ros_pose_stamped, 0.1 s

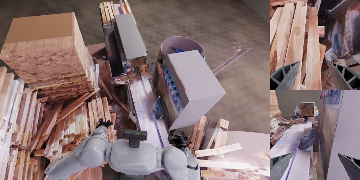R 250 -285 134, 92 29 -26, 30 -95 -2, 78. L 310 265 -9, 68 9 -73, 35 -91 22, 49. Camera -128 -1 1227, 54 3 -84, 10 -99 2
right_pose: {position: {x: 0.2502, y: -0.2853, z: 0.1341}, orientation: {x: -0.787, y: -0.115, z: -0.599, w: 0.098}}
right_gripper: {position: 0.0784}
left_pose: {position: {x: 0.3102, y: 0.2654, z: -0.0089}, orientation: {x: 0.907, y: 0.209, z: 0.364, w: 0.037}}
left_gripper: {position: 0.0490}

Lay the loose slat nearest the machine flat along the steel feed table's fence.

left_pose: {position: {x: 0.3126, y: 0.2633, z: -0.0202}, orientation: {x: 0.906, y: 0.212, z: 0.364, w: 0.037}}
left_gripper: {position: 0.0477}
